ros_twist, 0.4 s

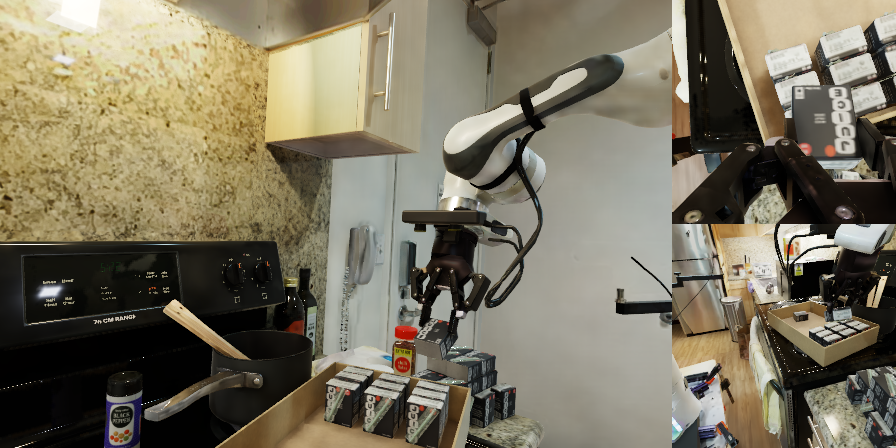R 486 -156 165, 7 37 -93, 97 -24 -2, 48. Camera 330 532 325, 46 -89 0, -89 -46 5

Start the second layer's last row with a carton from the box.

twist: {linear: {x: -0.011, y: -0.157, z: -0.076}, angular: {x: 0.36, y: -0.12, z: -0.15}}
gripper: {position: 0.036}
